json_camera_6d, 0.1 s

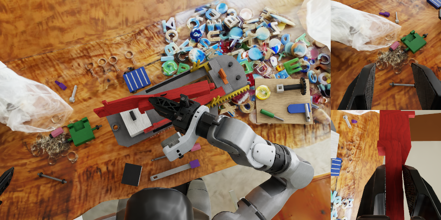R -21 -12 595, -84 -36 40, -22 -45 -87, 17. L -355 125 629, 16 -54 82, 97 23 -3, 39. Camera 846, 0 -23 -97
{"right": {"position": [-0.021, -0.012, 0.595], "rotation": [-0.490, 0.818, -0.299, -0.221, -0.449, -0.866], "gripper": 0.017}, "left": {"position": [-0.355, 0.125, 0.629], "rotation": [0.174, -0.807, -0.565, 0.972, 0.233, -0.034], "gripper": 0.039}}

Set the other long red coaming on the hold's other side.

{"right": {"position": [-0.011, -0.016, 0.604], "rotation": [-0.525, 0.820, -0.227, -0.267, -0.412, -0.871], "gripper": 0.000}, "left": {"position": [-0.355, 0.125, 0.629], "rotation": [0.174, -0.807, -0.565, 0.972, 0.233, -0.033], "gripper": 0.039}}
